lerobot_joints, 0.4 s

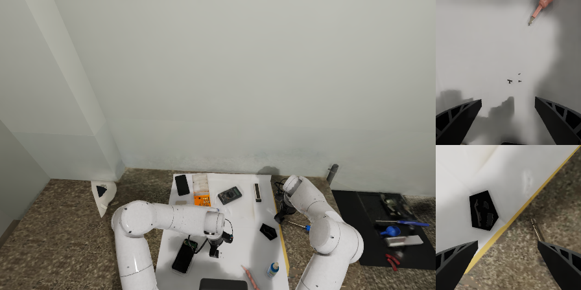R joints 43 -68 -82 -79 95 39 46, 475 -301 134, 1 0 -100, 71 -70 1, 79. L joints 146 70 -137 -112 -78 40 -26, 334 24 72, 1 -12 -99, -99 13 -2, 80. Camera -75 16 1179, 70 3 -71, 6 -100 2
{"right_j1.pos": 43.4, "right_j2.pos": -67.8, "right_j3.pos": -82.1, "right_j4.pos": -78.9, "right_j5.pos": 95.4, "right_j6.pos": 39.1, "right_j7.pos": 45.7, "right_grip.pos": 98, "left_j1.pos": 146.2, "left_j2.pos": 69.8, "left_j3.pos": -136.6, "left_j4.pos": -111.6, "left_j5.pos": -78.4, "left_j6.pos": 40.2, "left_j7.pos": -26.0, "left_grip.pos": 100}

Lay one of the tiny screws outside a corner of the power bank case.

{"right_j1.pos": 43.4, "right_j2.pos": -67.8, "right_j3.pos": -82.1, "right_j4.pos": -78.9, "right_j5.pos": 95.4, "right_j6.pos": 39.1, "right_j7.pos": 45.7, "right_grip.pos": 100, "left_j1.pos": 148.1, "left_j2.pos": 81.4, "left_j3.pos": -134.4, "left_j4.pos": -110.1, "left_j5.pos": -83.5, "left_j6.pos": 39.9, "left_j7.pos": -21.0, "left_grip.pos": 100}
